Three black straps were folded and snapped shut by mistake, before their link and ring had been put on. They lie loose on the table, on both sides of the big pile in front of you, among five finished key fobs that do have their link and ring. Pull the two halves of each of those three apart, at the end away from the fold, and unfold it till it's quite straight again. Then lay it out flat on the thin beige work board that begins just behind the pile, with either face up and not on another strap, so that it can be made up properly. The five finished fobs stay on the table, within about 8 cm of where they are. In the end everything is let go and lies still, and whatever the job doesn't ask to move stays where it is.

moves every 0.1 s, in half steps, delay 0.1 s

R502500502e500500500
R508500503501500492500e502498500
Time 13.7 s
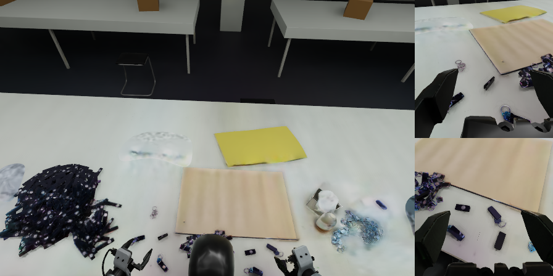C546 R581722319469559574594505535082e580719257 L446724327544527586589498455082e458734263

R519500508501500484500e504494502
R529498516502500472500e508492503
R544498520501502464500e512488503
R552494524504502455500e512486503
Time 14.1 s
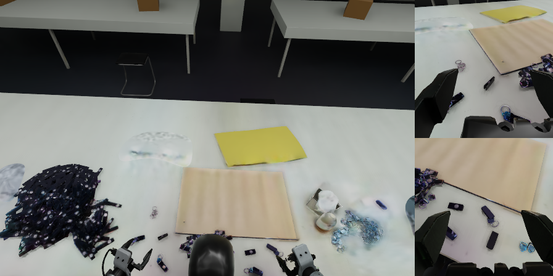C546 R585722322476562575593493535082e581718257 L446724327544527586589498455082e458734263

R558490527504500448500e514484505
R561486533505498439500e516482505
R563480537504496431500e519478506
R560474541506492425500e519476506
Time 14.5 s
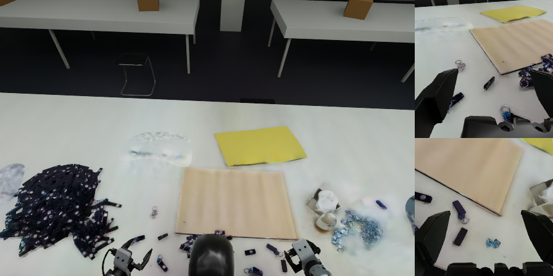C546 R593721326494564576588467535082e583715258 L446724327544527586589498455082e458734263

R556468546506486421500e519474508
R546464550505480417500e519472510
R535462553505474415500e519472512
R519464557505468413500e517472513
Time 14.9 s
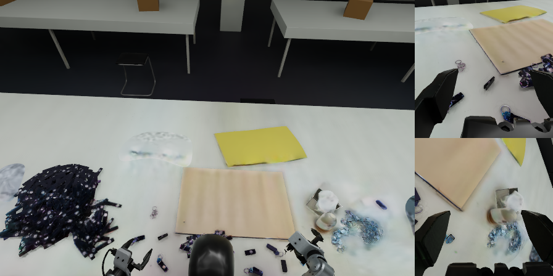C546 R601716334515560578560431541082e586711260 L446724327544527586589498455082e458734263

R503468558503462411500e517470513
R485478557499454414500e517468515
R468492555495448416500e515466517
R456508550489440419500e513466517
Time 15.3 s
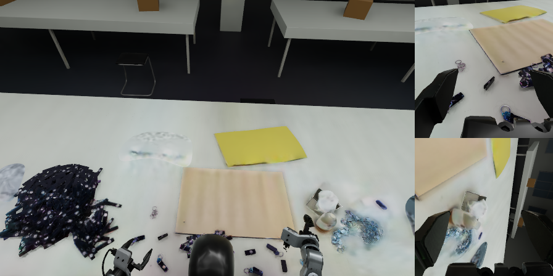C546 R601712344523550583508414550082e589705262 L446724327544527586589498455082e458734263

R447528538484436423500e513466517
R442548525478434430500e511468517
R443566509473432436500e509468517
R447580492467430443500e507470517
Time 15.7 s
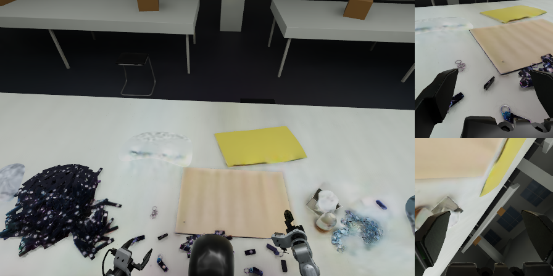C546 R591719350512552585452428550082e592699265 L446724327544527586589498455082e458734263

R458592473460434449500e505470518
R468598454456438453500e505472518
R481598439453442460500e503472516
R494594426449446464500e503474516
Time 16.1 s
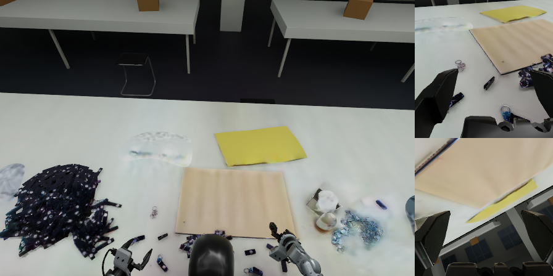C546 R583735345497570571417459537082e593694268 L446724327544527586589498455082e458734263

R509586419447454468500e501476516
R519574414450460472500e501478514
R527560413452468478500e501480512
R529546419456474482500e499482512
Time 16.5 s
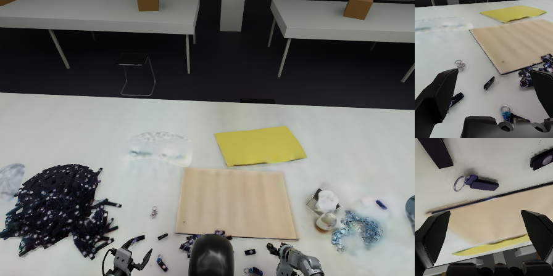C546 R584750330494590544403484520082e593690271 L446724327544527586589498455082e458734263

R532534427460480483500e499484510
R529524441469484485500e499488508
R524514456477488488500e499490506
R518506474487492493500e500494504
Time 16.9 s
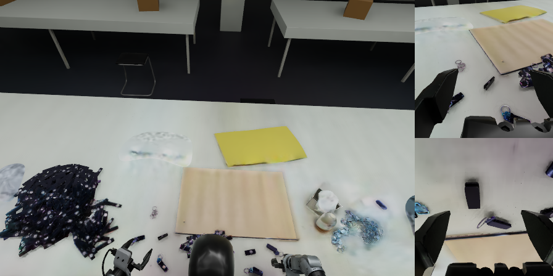C546 R588757317499598520401497510082e593688272 L446724327544527586589498455082e458734263

R513500491494496495500e500496502
R508498501
R506496505
R506498503
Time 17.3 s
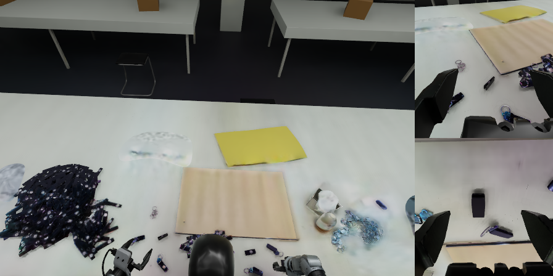C546 R589757315499598517400498508082e593687273 L446724327544527586589498455082e458734263

R504496506
R504496506
R504496504
R502496504
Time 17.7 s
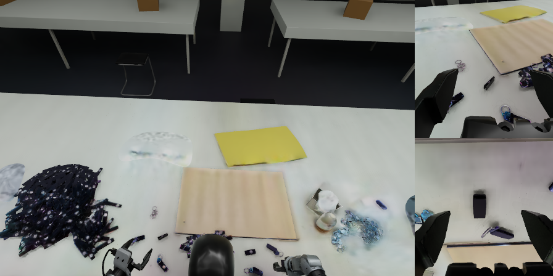C546 R589757315500599517400498508082e593687273 L446724327544527586589498455082e458734263

R502498504
hold
hold
hold
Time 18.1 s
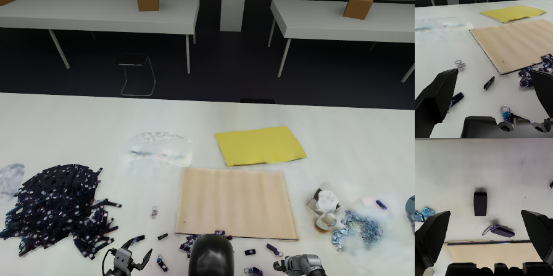C546 R590757316500598518400499508082e593687273 L446724327544527586589498455082e458734263

hold
R502506498500500500495
R504510498500500500495
R504514500502500500492
R502514500500502502492
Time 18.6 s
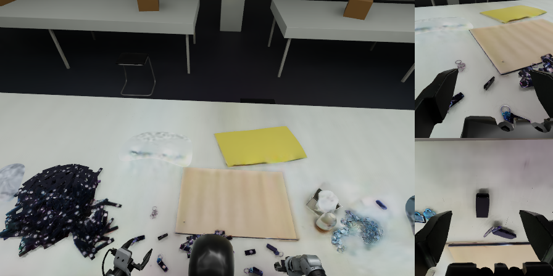C546 R591758315501598518400500508075e593688273 L446724327544527586589498455082e458734263

R502514498500502502492
R504512498500502502492
R504512496500500502492
R502510498500500500492
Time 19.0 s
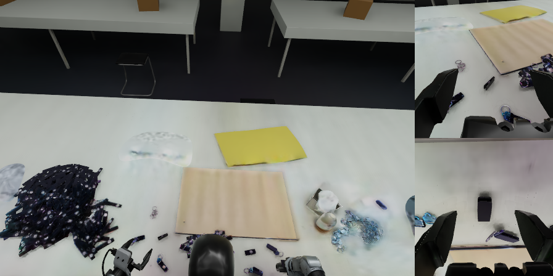C546 R591760315501598518400499509064e593689273 L446724327544527586589498455082e458734263

R502510498500500500492
R500508498500502502492
R500508498500502502492
R498508500500500502492
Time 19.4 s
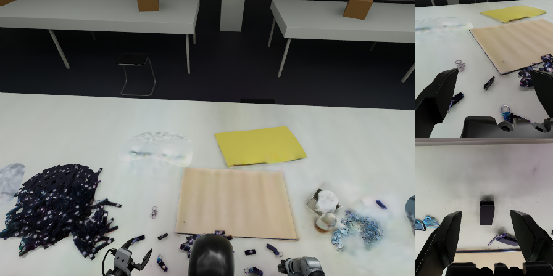C546 R592761315501598518400499509052e593690273 L446724327544527586589498455082e458734263

R498508500500500500492
R498510500500500500492
R498510498500500500492
R500510500500500502492
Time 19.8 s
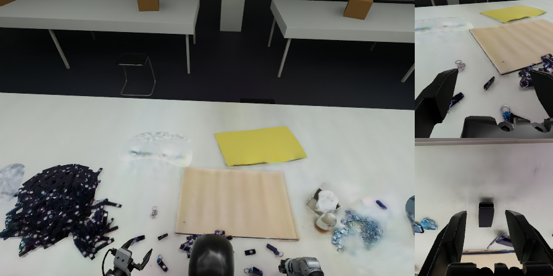C546 R591762315500598518400499509042e593691273 L446724327544527586589498455082e458734263

R500510500500500500492
R500510500500500502492
R498508498500500502494
R500504498
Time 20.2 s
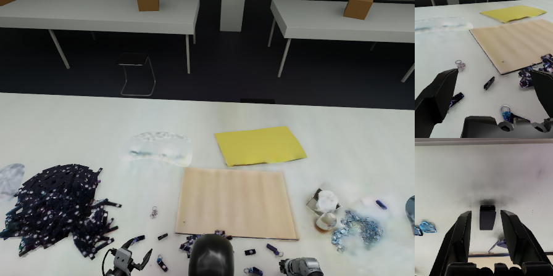C546 R592764315501598518400499509031e593692273 L446724327544527586589498455082e458734263

hold
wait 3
R496498500
R496498500
R496498500500502500470
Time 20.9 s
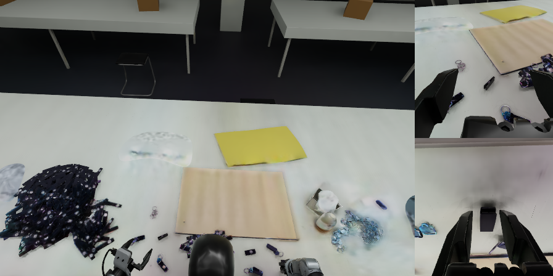C546 R592764315500598518400499509030e593692273 L446724327544527586589498455082e458734263

R496498500500500500470
R496498500500500502483
R494498500500500502483
R496500500500500500483
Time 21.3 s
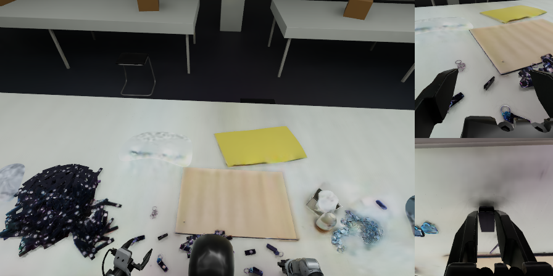C546 R592764315501598518400499509017e593692273 L446724327544527586589498455082e458734263

R496488500
R498476500
R498466502
R497464506
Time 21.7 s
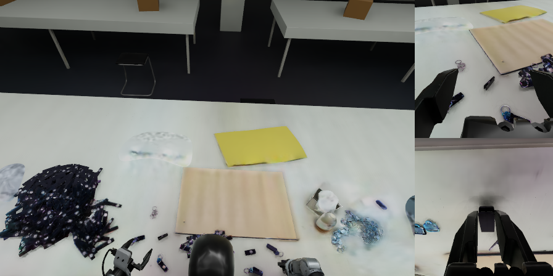C546 R592762314502599517400500509017e593690273 L446724327544527586589498455082e458734263

R495474506
R497484508
R499492506
hold
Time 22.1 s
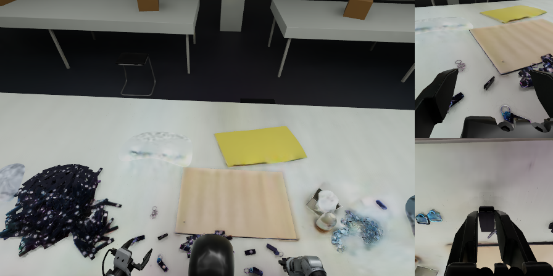C546 R592758315501598518400500509017e593687273 L446724327544527586589498455082e458734263

hold
hold
hold
R494500504502502504490e500502500
R480498524513508511490e502512496
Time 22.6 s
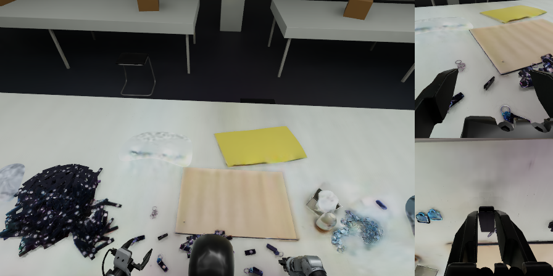C546 R592757315501598518400499509017e593687273 L446724327544527586589498455082e458734263

R458494554526516520490e501524494
R435484582541524531490e501540492
R416472601548534542490e500552494
R405456612551542554490e496564498
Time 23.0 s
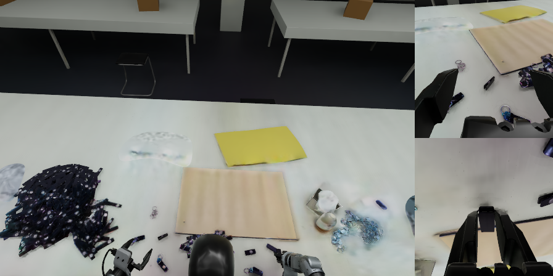C546 R584756325491593535403484518017e593692272 L446724327544527586589498455082e458734263

R397438619548550566490e493574509
R397424613540554577490e485580517
R392418599525552586490e478584530
R386416582510546594490e471582543
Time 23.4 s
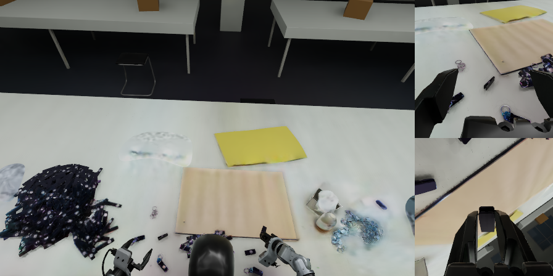C546 R564743349471567568432435535017e590707275 L446724327544527586589498455082e458734263

R377420560494534599490e462576553
R366428535478520598490e457566560
R353432512466500593490e449558566
R346436487457484582490e447546569
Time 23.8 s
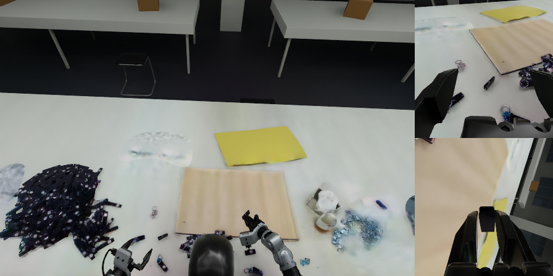C546 R545731358451550571479414546017e584719283 L446724327544527586589498455082e458734263

R347440465454470570490e445534567
R359446445456460556490e451524558
R378452438463458543490e456516548
R407462441472462528490e465510537
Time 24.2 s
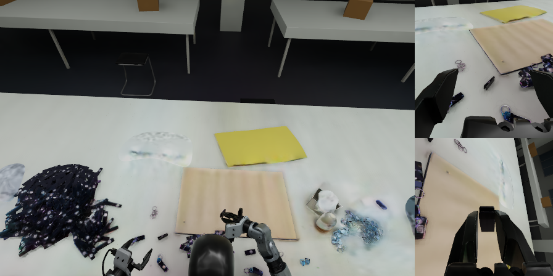C546 R518720352420538546505428569017e575725295 L446724327544527586589498455082e458734263

R438472457483472517490e476504526
R466484475493484509490e487502513
R483490485498492504490
R487490489
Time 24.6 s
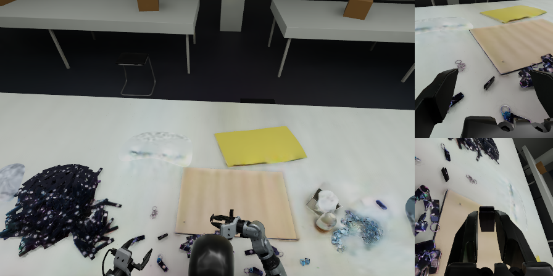C546 R512717348414536535503434575017e572726298 L446724327544527586589498455082e458734263

R487490491502494502490
R487492493
R489492493
R492494495
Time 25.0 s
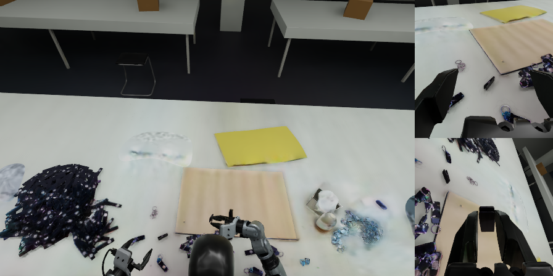C546 R511717347413535534502434575017e571726298 L446724327544527586589498455082e458734263

R494496497
R496496498
hold
hold
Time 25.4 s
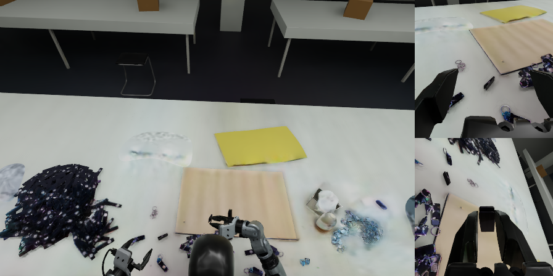C546 R511716347412535533502434575017e571726299 L446724327544527586589498455082e457735263

L502498504502502502500e498500502
L511496515504508504500e493500509
L525490532509518509500e486502519
L540484549513528515500e476500530
L557478559518536519500e471500541
L572476564522542522500e470498547
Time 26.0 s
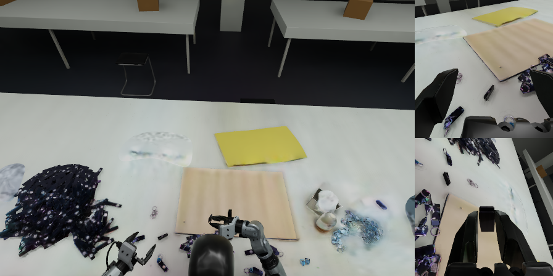C546 R511716347412535533502434575017e571726299 L451722333552525582583507445082e455735267

L586472565526546526500e466494553
L597470560528550528500e467488557
L609470551531552530500e465484561
L614472541531554530500e467478561
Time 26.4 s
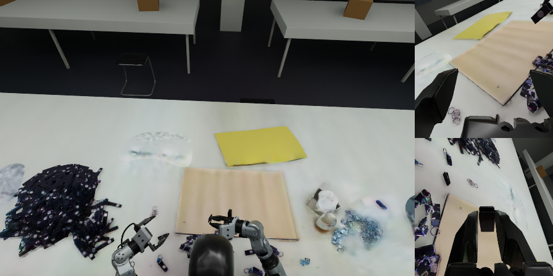C546 R511716347412535533502434575017e571726299 L469715345572522566559532426082e448733277

L617480528530552528500e471474559
L612486515528550528500e473470556
L605494503526548526500e476470550
L594498494524544524500e478468548
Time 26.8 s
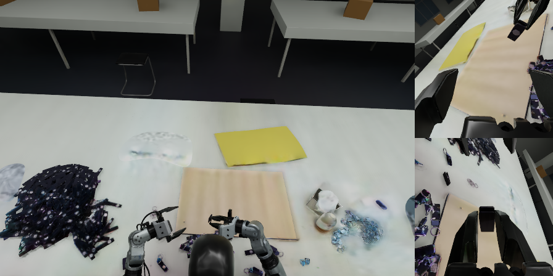C546 R511716347412535533502434575017e571726299 L488712348585526546527554420082e443728287

L581504489520538518500e483468540
L567508484517532517500e485470531
L551510486513526513500e488474525
L535508489511520509500e492480521
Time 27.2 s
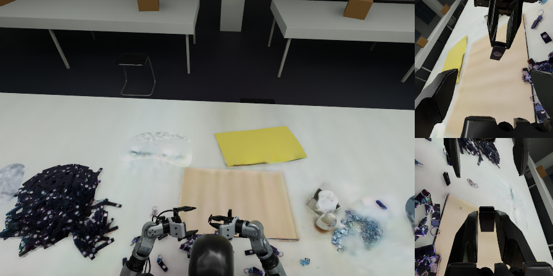C546 R511716347412535533502434575017e571726299 L500714345590532531503564423082e440723293

L522504494506512505500e495488514
L510498499504506504500e499494508
L502494502
L498494504
